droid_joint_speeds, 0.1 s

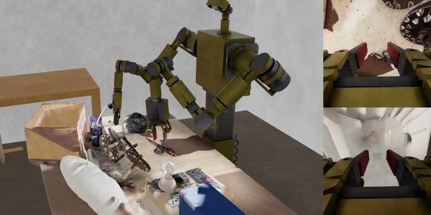R joints -56 77 -138 97 30 -107 -121, 497 -329 23, 9 -2 -100, -14 -99 1, 38. L joints -131 -101 127 -98 -37 133 -107, 411 190 136, -13 -12 -98, 70 -71 0, 43. Camera 953 1671 862, -33 -88 -34, -94 35 0

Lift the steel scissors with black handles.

[0.00, 0.00, 0.00, 0.00, 0.00, 0.00, 0.00, 0.53, 0.00, 0.00, 0.00, 0.00, 0.00, 0.00, 0.00, 0.47]
